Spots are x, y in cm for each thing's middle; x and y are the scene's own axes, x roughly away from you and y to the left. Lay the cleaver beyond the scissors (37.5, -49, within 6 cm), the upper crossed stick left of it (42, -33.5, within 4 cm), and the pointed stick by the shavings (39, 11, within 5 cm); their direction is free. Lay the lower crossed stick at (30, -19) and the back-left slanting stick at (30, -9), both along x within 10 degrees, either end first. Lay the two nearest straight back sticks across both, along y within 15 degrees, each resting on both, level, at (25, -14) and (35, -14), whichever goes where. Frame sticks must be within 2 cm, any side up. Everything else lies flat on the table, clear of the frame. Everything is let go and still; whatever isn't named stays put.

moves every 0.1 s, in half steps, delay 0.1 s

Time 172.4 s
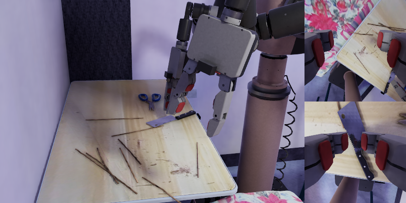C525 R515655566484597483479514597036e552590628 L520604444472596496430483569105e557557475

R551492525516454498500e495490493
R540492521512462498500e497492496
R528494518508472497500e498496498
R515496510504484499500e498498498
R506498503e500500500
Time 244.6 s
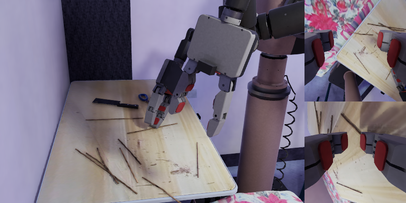C525 R495660546460573445543568559035e574610642 L520604444472596496430483569105e557557475

R522502505
R525502507
R518502504e525506491
R508500501e520502486
R506500501
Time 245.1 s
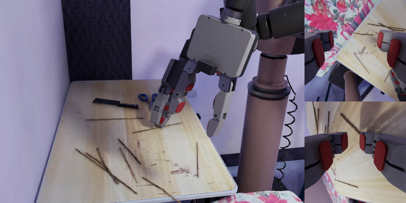C525 R500660547460573445543568560035e579612642 L520604444472596496430483569105e557557475

R500486498
R497472494
R497440494
R499416496
R497444496
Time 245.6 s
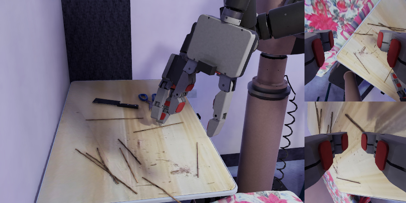C525 R500653548460575447544567560035e578611638 L520604444472596496430483569105e557557475

R497484496
R500498500
hold
hold
hold
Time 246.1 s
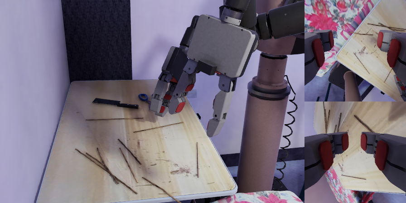C525 R500647547460574446543568560036e575609636 L520604444472596496430483569105e557557475

hold
hold
hold
hold
hold
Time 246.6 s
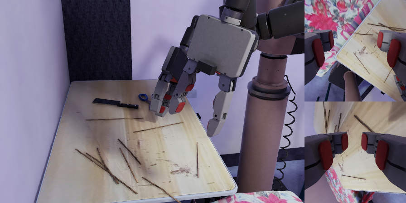C525 R500647547460574446543568560035e575609636 L520604444472596496430483569105e557557475

hold
hold
hold
hold
hold
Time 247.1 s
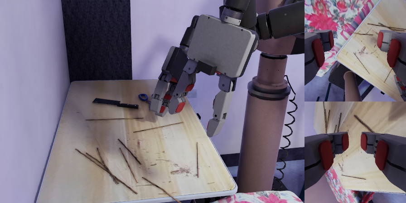C525 R500647547460574445543568560035e575609636 L520604444472596496430483569105e557557475

hold
hold
hold
hold
hold
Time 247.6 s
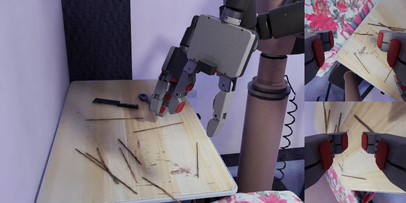C525 R500647547460574445543568560036e575609636 L520604444472596496430483569105e557557475

hold
hold
hold
hold
hold
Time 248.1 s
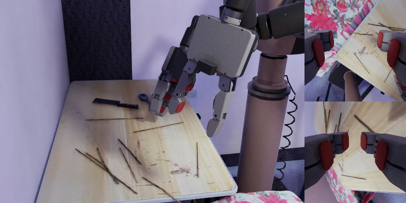C525 R500647547460574446543568560035e575609636 L520604444472596496430483569105e557557475

hold
hold
hold
hold
hold
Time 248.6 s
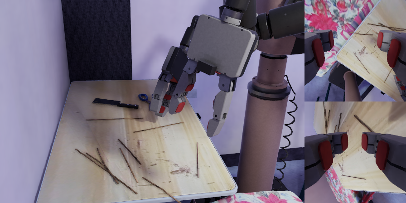C525 R500647547460574446543568560037e575609636 L520604444472596496430483569105e557557475

hold
hold
hold
hold
hold
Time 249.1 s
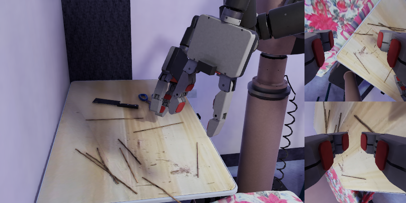C525 R500647547460574446543568560034e575609636 L520604444472596496430483569105e557557475

hold
hold
hold
hold
hold
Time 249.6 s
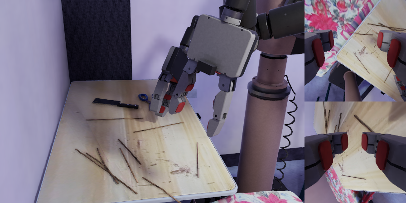C525 R500647547460574446543568560037e575609636 L520604444472596496430483569105e557557475

hold
hold
hold
hold
hold
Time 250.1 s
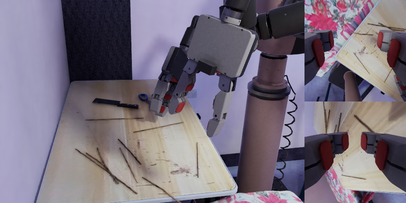C525 R500647547460574446543568560034e575609636 L520604444472596496430483569105e557557475

hold
hold
hold
hold
hold
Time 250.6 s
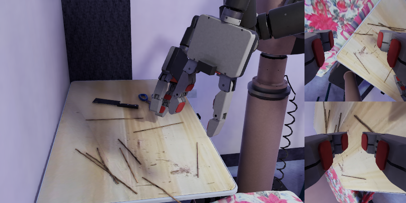C525 R500647547460574446543568560037e575609636 L520604444472596496430483569105e557557475

hold
hold
R487500510502502502500e498498498
R452494542511504507500e486492496
R413482586520508515500e466484496
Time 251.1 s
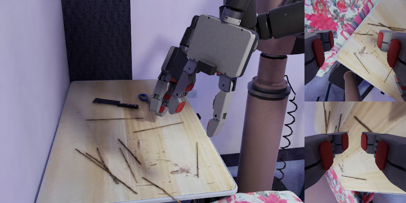C525 R498648549459574447543567561034e574608636 L520604444472596496430483569105e557557475

R378462626528512520500e454476496
R363446664536516521500e442466495
R365426693540518521500e434458494
R383412715540520515500e432448494
R414402725537522507500e431438491
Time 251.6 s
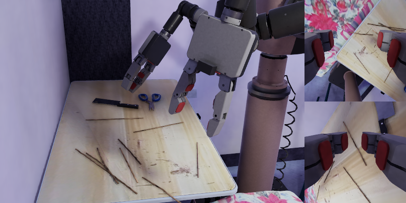C525 R466635591441578479542552575037e561600634 L520604444472596496430483569105e557557475

R453398718534522500500e433428490
R494404697527520493500e439424490
R530418667518516486500e445418489
R560432630511512479500e453414488
R582446589503506476500e461414489
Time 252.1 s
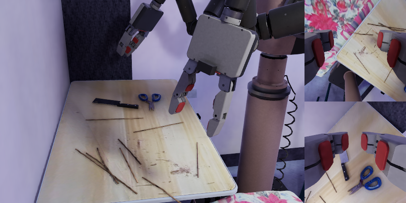C525 R463613644446583510557528578034e545581632 L520604444472596496430483569105e557557475

R588456551495500477500e471420488
R588466519489496478500e479426489
R583472496486492480500e485436490
R570478487488490484500e491448493
R553484482489492491500e497462494
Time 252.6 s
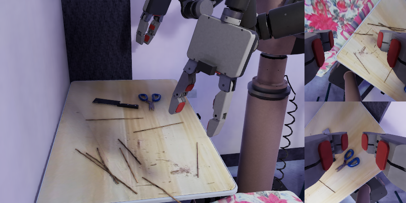C525 R486604653464593503559520578037e539562629 L520604444472596496430483569105e557557475

R530490488493496495500e499478496
R509494495e498492500
hold
hold
hold
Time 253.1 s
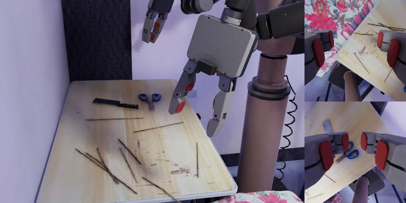C525 R492602651468595498557521579034e538557629 L520604444472596496430483569105e557557475

hold
hold
hold
hold
hold
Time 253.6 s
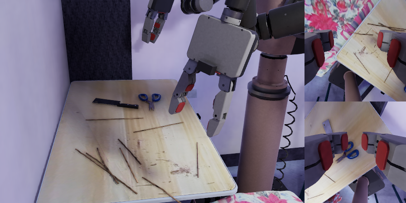C525 R492602651468595498557521579037e538557629 L520604444472596496430483569105e557557475

hold
hold
hold
hold
hold
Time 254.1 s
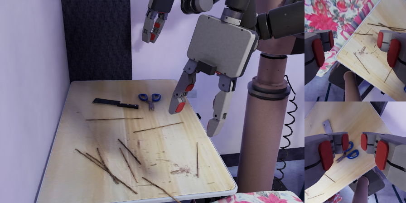C525 R492602651468595498557521579034e538557629 L520604444472596496430483569105e557557475

hold
hold
hold
hold
hold
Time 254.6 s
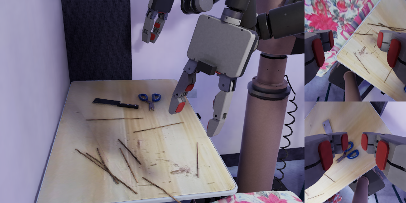C525 R492602651468595498557521579037e538557629 L520604444472596496430483569105e557557475

hold
hold
hold
hold
hold
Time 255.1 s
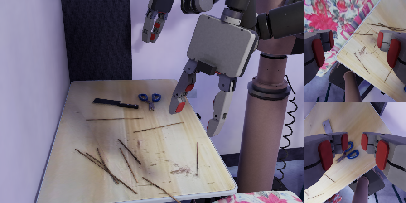C525 R492602651468595498557521579035e538557629 L520604444472596496430483569105e557557475

hold
hold
hold
hold
hold
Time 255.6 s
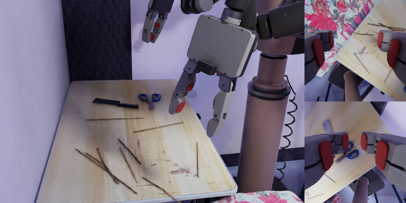C525 R492602651468595498557521579035e538557629 L520604444472596496430483569105e557557475

hold
hold
hold
hold
hold
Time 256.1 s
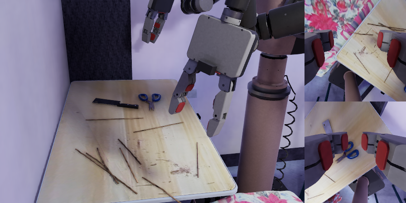C525 R492602651468595498557521579035e538557629 L520604444472596496430483569105e557557475

hold
hold
hold
hold
hold
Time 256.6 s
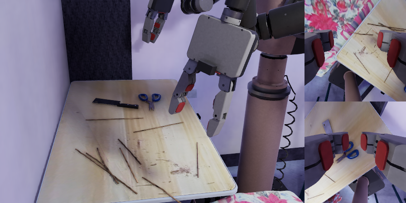C525 R492602651468595498557521579035e538557629 L520604444472596496430483569105e557557475

hold
hold
hold
hold
hold
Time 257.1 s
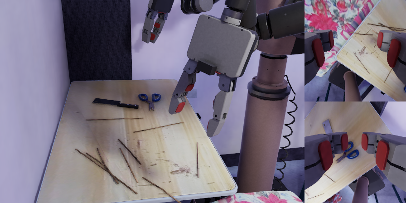C525 R492602651468595498557521579036e538557629 L520604444472596496430483569105e557557475

hold
hold
hold
hold
hold
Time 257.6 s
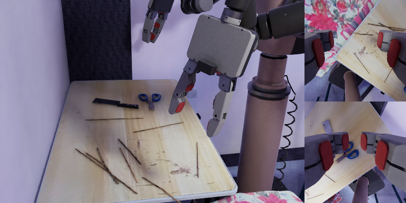C525 R492602651468595498557521579035e538557629 L520604444472596496430483569105e557557475

hold
hold
hold
hold
hold
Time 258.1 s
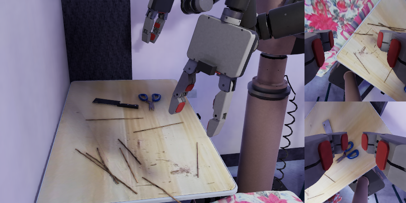C525 R492602651468595498557521579037e538557629 L520604444472596496430483569105e557557475

hold
hold
hold
hold
hold
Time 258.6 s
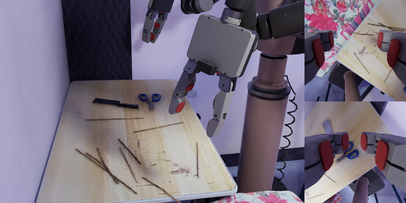C525 R492602651468595498557521579034e538557629 L520604444472596496430483569105e557557475

hold
hold
hold
hold
hold
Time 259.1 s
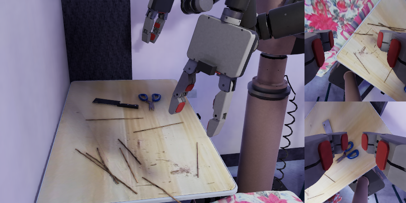C525 R492602651468595498557521579037e538557629 L520604444472596496430483569105e557557475

hold
hold
hold
hold
hold
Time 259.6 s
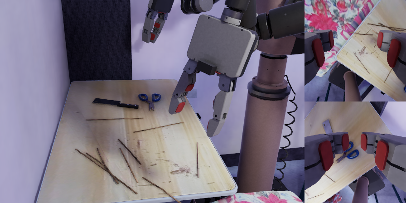C525 R492602651468595498557521579035e538557629 L520604444472596496430483569105e557557475

hold
hold
hold
hold
hold
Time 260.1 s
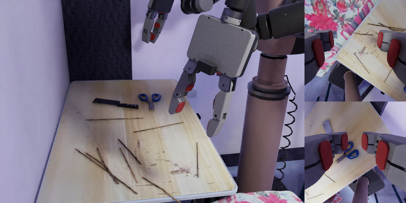C525 R492602651468595498557521579037e538557629 L520604444472596496430483569105e557557475

hold
hold
hold
hold
hold
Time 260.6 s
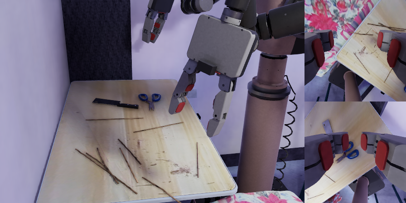C525 R492602651468595498557521579034e538557629 L520604444472596496430483569105e557557475

hold
hold
hold
hold
hold
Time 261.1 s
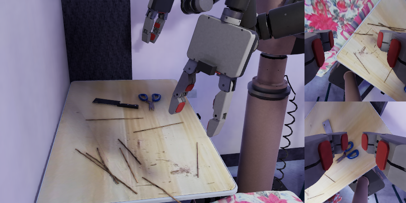C525 R492602651468595498557521579037e538557629 L520604444472596496430483569105e557557475

hold
hold
hold
hold
hold
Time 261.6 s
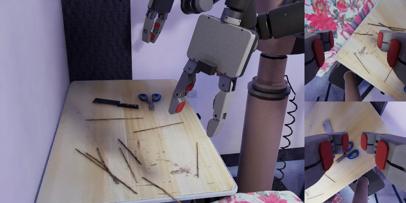C525 R492602651468595498557521579034e538557629 L520604444472596496430483569105e557557475

hold
hold
hold
hold
hold
